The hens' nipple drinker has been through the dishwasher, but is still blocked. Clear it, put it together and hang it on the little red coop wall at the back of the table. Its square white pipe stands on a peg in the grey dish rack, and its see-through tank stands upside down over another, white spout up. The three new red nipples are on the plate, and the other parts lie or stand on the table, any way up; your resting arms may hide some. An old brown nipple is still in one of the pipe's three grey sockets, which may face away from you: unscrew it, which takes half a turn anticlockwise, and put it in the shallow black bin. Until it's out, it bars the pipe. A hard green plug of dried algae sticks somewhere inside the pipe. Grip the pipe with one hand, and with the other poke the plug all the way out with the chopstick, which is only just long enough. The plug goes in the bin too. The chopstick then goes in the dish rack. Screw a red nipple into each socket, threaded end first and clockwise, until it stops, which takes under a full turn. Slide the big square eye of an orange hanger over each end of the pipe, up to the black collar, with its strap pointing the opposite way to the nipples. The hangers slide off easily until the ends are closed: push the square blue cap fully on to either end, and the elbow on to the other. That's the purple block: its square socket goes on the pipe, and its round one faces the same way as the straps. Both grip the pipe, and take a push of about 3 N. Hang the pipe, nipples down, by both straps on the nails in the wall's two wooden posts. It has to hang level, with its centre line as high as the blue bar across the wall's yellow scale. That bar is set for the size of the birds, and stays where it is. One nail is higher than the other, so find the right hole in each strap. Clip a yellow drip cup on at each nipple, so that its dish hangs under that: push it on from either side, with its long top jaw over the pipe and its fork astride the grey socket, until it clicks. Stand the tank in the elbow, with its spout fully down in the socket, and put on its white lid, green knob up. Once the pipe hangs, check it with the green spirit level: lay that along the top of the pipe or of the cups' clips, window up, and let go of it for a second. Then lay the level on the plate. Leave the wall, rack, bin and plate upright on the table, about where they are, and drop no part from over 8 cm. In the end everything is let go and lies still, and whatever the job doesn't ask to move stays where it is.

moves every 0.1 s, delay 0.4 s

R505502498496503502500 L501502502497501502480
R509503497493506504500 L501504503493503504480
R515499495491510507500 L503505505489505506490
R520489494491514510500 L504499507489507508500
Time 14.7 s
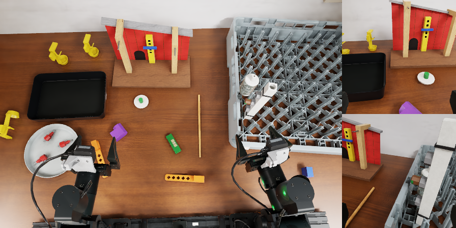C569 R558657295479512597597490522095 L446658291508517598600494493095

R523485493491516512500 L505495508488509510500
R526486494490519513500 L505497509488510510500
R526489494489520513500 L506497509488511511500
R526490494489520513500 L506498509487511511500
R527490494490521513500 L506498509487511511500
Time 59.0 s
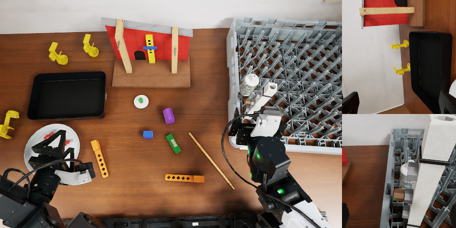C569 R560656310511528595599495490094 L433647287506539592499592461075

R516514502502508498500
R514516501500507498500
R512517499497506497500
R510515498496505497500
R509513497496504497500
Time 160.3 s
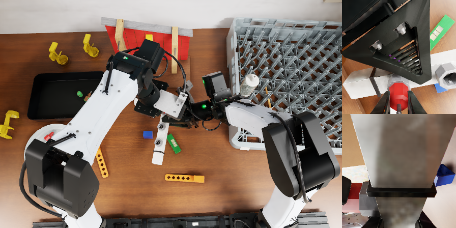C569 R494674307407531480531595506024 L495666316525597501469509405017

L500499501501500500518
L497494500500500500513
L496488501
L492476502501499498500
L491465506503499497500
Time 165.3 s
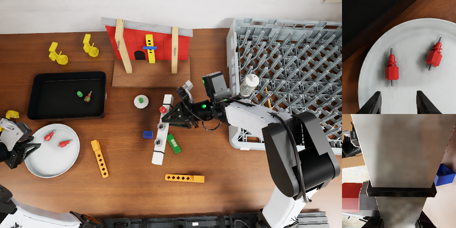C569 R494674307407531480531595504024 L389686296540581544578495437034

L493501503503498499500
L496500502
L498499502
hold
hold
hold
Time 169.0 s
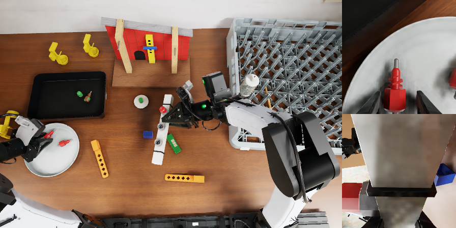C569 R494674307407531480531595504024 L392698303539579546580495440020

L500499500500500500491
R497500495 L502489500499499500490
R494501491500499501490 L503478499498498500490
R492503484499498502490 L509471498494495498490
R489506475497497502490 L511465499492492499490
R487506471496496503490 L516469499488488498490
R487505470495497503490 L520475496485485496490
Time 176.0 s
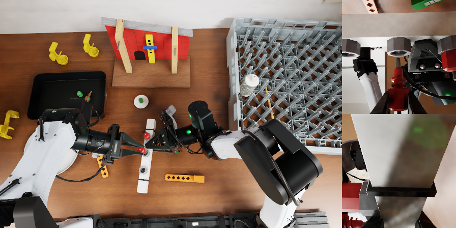C569 R481677287406519472518598504024 L480663280590544495506499600017

L498504502
L499502501
hold
hold
hold
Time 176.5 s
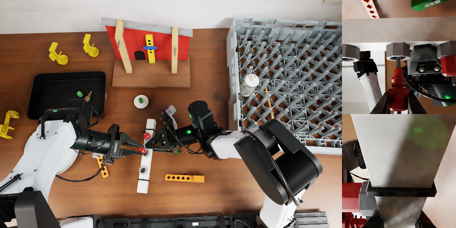C569 R481677287406519472518598504024 L480664280590543495505500600017

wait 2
L501503500
L503505499
L503507498
L503507498
L504505498
L504505498
L504506498498501500490
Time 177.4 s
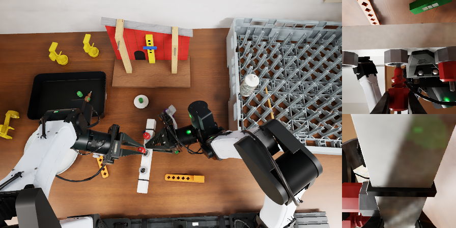C569 R481677287406519472518598504024 L479666281590543496505498600017

L503505498
L502504498
L502503498
L502503498
L501503498
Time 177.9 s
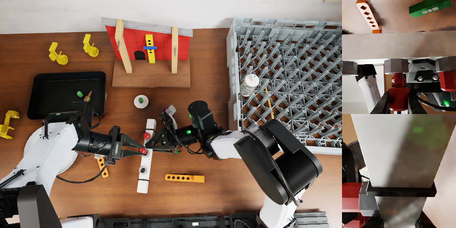C569 R481677287406519472519598504024 L480668281591542497504499600017

L501503498
L501503498
L501502498
L501502499
hold
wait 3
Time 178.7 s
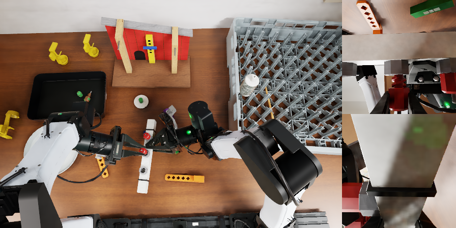C569 R481678287406519472519598504024 L480668280590543495505499600017

L499499500500500500524
L499499500500500500524
L499499501501500500516
L500499502
L500498502
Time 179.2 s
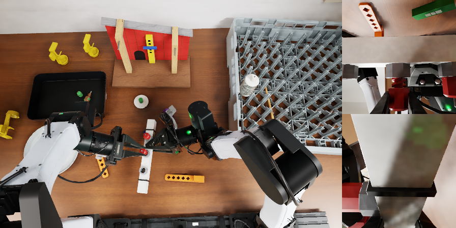C569 R481678287406519472519598504024 L480669280590543495505500600024

hold
L500498501501500502500
L500498502502500504500
L500499502502500509500
L500498501503500514500
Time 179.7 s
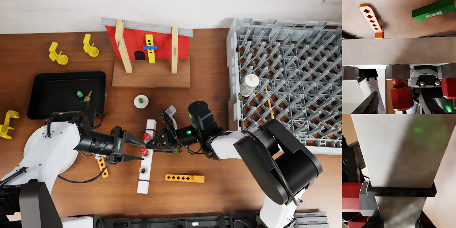C569 R481677287406519472518598504024 L480669280590544495506500600040

L500496501503499519500
L499496502503498523500
L497498503503498526500
L496499504503497528500
L494500505503496528500
L493499505504495529500
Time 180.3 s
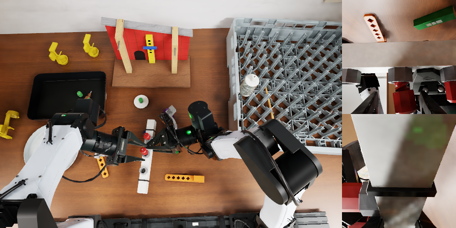C569 R481677287406519472518598504024 L481669279581558494508499600040

L492499505504495529500
L492498505504495529500
L491498505505495528500
L490498505505495528500
L490498506505495525500
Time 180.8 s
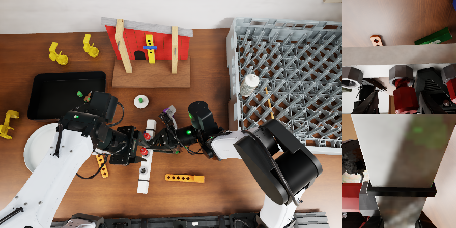C569 R481677287406519472518598504024 L482670280558581495510499600040

L490499507504495522500
L490500506503496516500
L492499506503496510500
L494498505503497506500
L496497504502498504500
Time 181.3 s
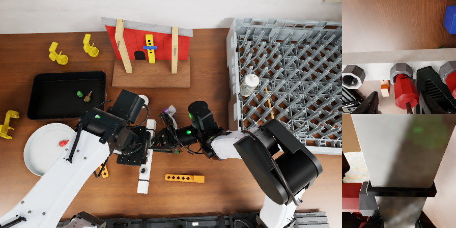C569 R481677287406519472518598504024 L481669279532595499509499600040

L497497503502499503500
L498496503
L498497501
L499498501
hold
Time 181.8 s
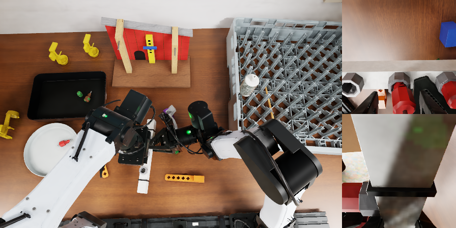C569 R481677287406519472518598504024 L480670280524597501506498600040

hold
hold
hold
L500499498
L500498497
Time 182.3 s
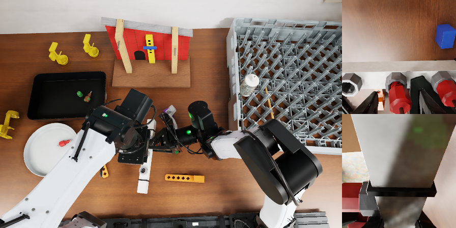C569 R481677287406519472518598504024 L479669281523597502506497600040

L500498497
L501498498
L500498499500500499468
L500498499500500499468
L500498500501500499486
L500499500501500499492
L500499500501500499492
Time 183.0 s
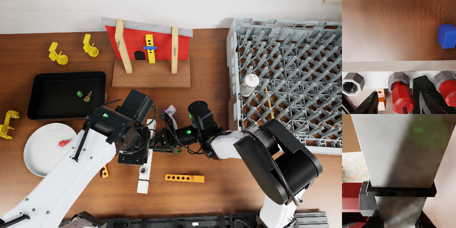C569 R481677287406519472518598504024 L479669280522598501506498600023

L500499500501500499492
L500501500
L501504499
L500505498502518500490
L500506498505536500490
L500506498508550500490
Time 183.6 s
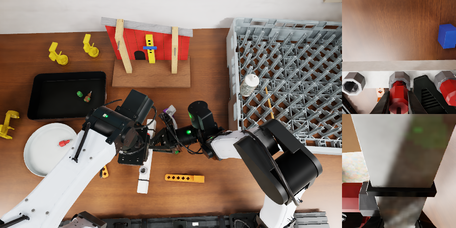C569 R481677287406519472518598504024 L479669280522597501506497600017

L500506498509558501490
L499506498510561501490
L499506498511563501490
L500507497511564500490
L500507497510565500490
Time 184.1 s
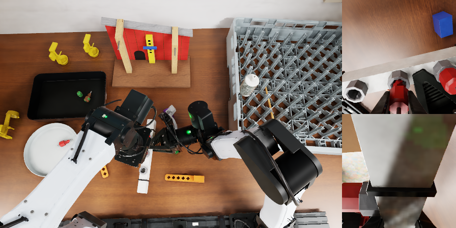C569 R481677287406519472518598504024 L479669281523597500542490590017

L500507497509557500490
L500506498508549500490
L500506498506542500490
L500507497506539500490
L500507497505537500490
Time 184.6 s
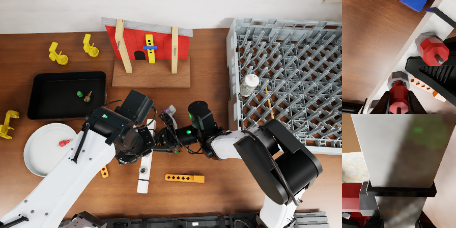C569 R481677287406519472518598504024 L478669282521598497591482537017

L500507497505536500490
L500507497505536500490
L500507497505536500490
L500507497505536500490
L500507497505535500490
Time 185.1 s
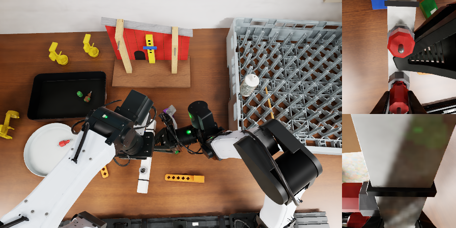C569 R481677287406519472518598504024 L478669283519598495598481490017

L500507497505535500490
L500507497505535500490
L500507497505536500490
L500507497505536500490
L500507497505536500490
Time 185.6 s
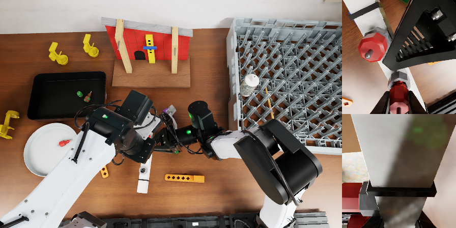C569 R481677287406519472518598504024 L479669284517598495585483451017

L500507497505535500490
L500507497505535500490
L501508497504535500490
L501508497504536500490
L501508496504536500490
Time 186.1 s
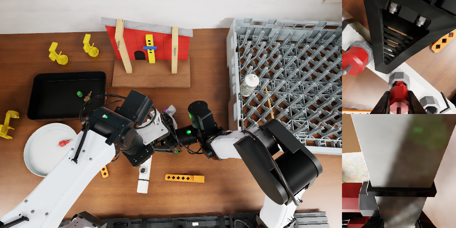C569 R481677287406519472519598504024 L480669284515599496558488420017

L501508496504537500490
L501508496504536500490
L501508496504536500490
L501509496504536500490
L501509496504536500490
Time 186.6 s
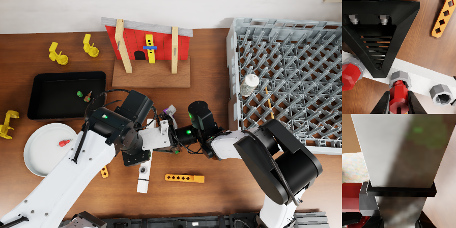C569 R481677287406519473519598505024 L480669285513599498522495402017

L501509496504536500490
L501508496504536500490
L501508496504536500490
L501508496504536500490
L501509496504536500490
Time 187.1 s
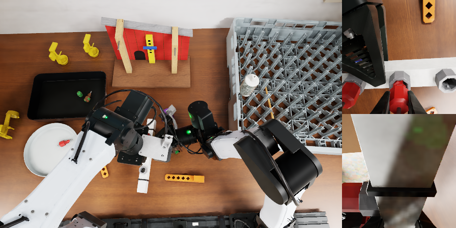C569 R481677287406519473519598505024 L481669284512599500480502402017

L501509496504535500490
L501509496504535500490
L501509496502526500490
L501509496500517500490
L501508496499510500490
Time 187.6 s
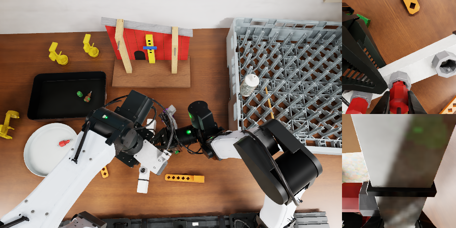C569 R481677287406519472518598504024 L482669283512599502443509418017

L501508496498506500490
L501508496498503500490
L501508496498502500490
L501508496
L501508496
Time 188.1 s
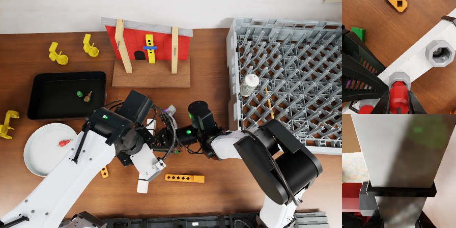C569 R481677287406519472519598504024 L482669283513599503427511432017

L501508496
L500505496
L500503495
L500503496497501500524
L500503496497501500524
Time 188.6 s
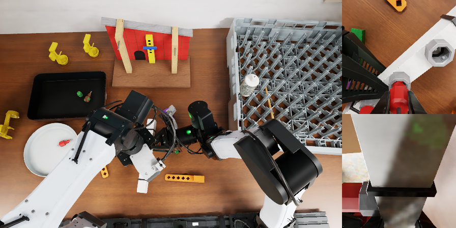C569 R481678287406519473519598504024 L482669283513599504426512433017

L500503496498500500516
R500502502 L501503497
R499502503 L500503496
R499502502 L500503496
R499502502 L501503497494478500500
R499502502 L501502498490456499500
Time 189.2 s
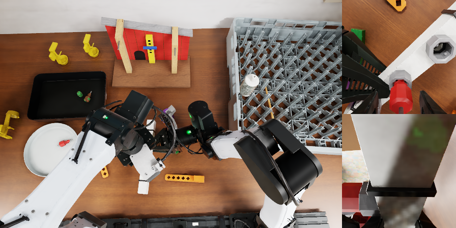C569 R481677287406518471518598504024 L482669283513599504426512434039

R499502502 L501502498487437499500
R500502502 L501502499486428499500
L500502499485423500500
L500501499484421500500
L500501499484420500500
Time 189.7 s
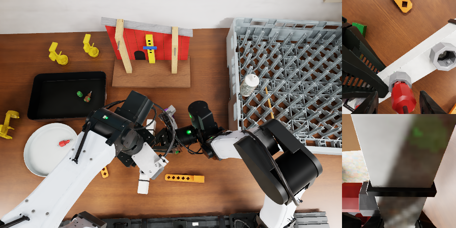C569 R481677287406518472518598504024 L482669283513599502448508415039

L500501499485419500500
L500501499485419500500
L500501499484419500500
L500501499484419500500
L500501500485419500500
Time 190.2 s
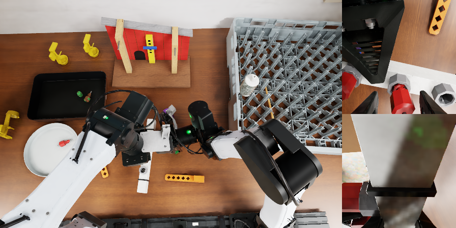C569 R481677287406519472518598504024 L481670284514599497537492408039

L500501500485419500500
L499501499485419501500
L499501499484419501500
L499501499484419501500
L499501500485419501500
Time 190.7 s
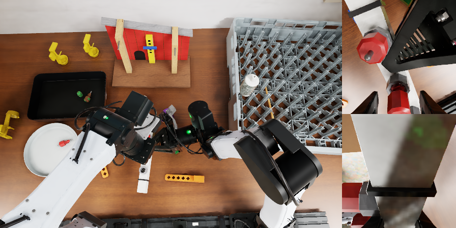C569 R481677287406519472518598504024 L479670283519598495596480481039

L499501501485419501500
L499501500485419501500
L499501500485419501500
L498501500489441501500
L498501500493464501500
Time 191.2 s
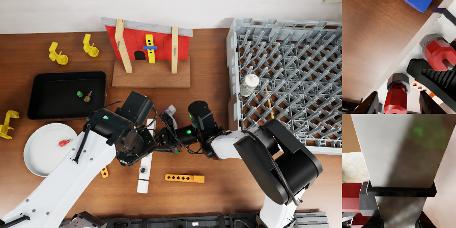C569 R481677287406519472518598504024 L479670281523597498569485571039

L498501500496482501500
L498501500498490501500
L499501501499494501500
L498501501500496502500
L498501501
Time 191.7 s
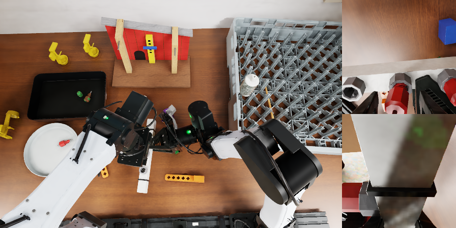C569 R481677287406519472518598504024 L480670280524597501511496599039

hold
hold
hold
L498498502
L497495503
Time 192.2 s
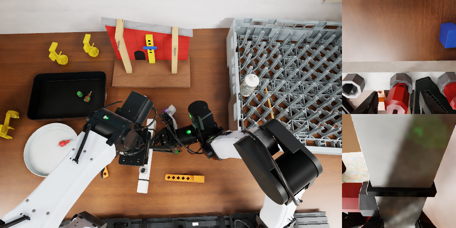C569 R481677287406519472518598504024 L480670280524597501505497600039

L498494503
L499494504
L501493505502501499468
L501493505502501499468
L501493505502501499486
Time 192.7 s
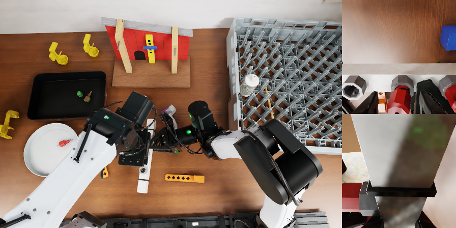C569 R481677287406519472518598505024 L479671279522598500505499600039

L501493505502501499489
L501494505502501499489
L502495505502501498489
L502498505
L502502503
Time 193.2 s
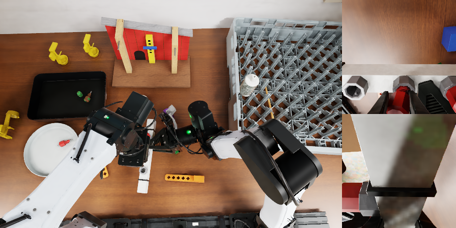C569 R481677287406519472518598505024 L479670279521598500505499600020

L502502502504520499490
L501502502508541499490
L501503503511558499490
L502503502512566499490
L502503502513570498490
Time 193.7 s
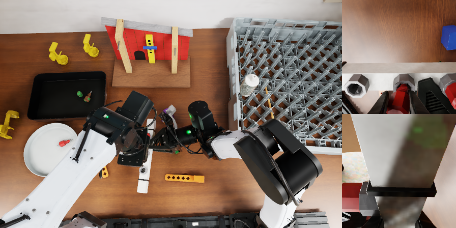C569 R481677287406519472518598505024 L479670279521598500510498599020

L503503501513572498490
L503503501511562498490
L504503500508551497490
L504503499506543497490
L504503499505538497490
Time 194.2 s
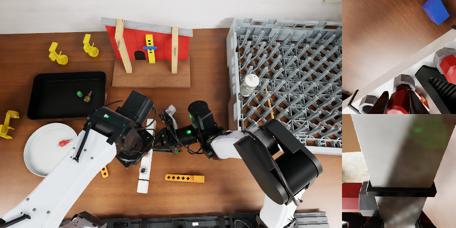C569 R481677287406519472518598505024 L477670281520598497576487564020

L504503499505536497490
L504503498505535497490
L504503498505534497490
L503504498504534497490
L503504497504534498490
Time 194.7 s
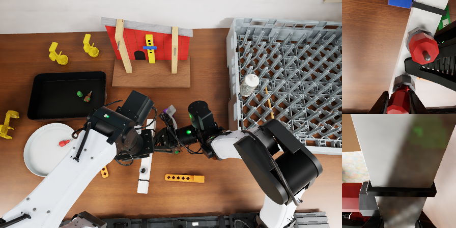C569 R481677287406519472518598504024 L477670283518598495598483512020

L503504497504534498490
L503504497504533498490
L503504497504533498490
L503504496504534498490
L502505496504534498490
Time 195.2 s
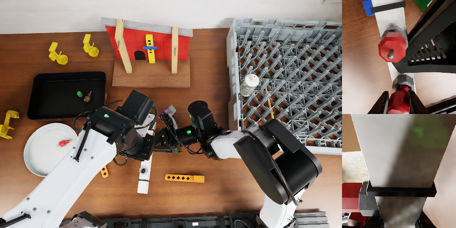C569 R481677287406519472518598504024 L478670284516599495594484471020

L502505496504534498490
L502505496503534498490
L502505495503534498490
L502505495503534498490
L502505495503533499490
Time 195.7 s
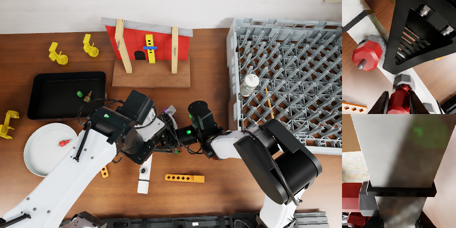C569 R481677287406519472518598504024 L479670285514599496574487435020

L501506495503533499490
L501506495503533499490
L500506494503534500490
L500506494503534500490
L500506494503534500490
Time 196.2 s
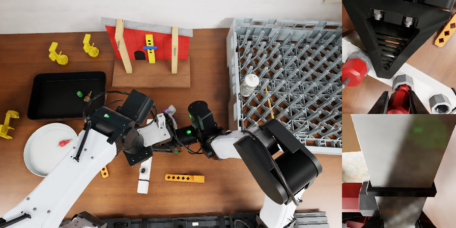C569 R481677287406519472518598504024 L480670285513599497542492410020

L500506494503534500490
L499506494503534500490
L499506495504534500490
L499507495504534500490
L499507495504534500490
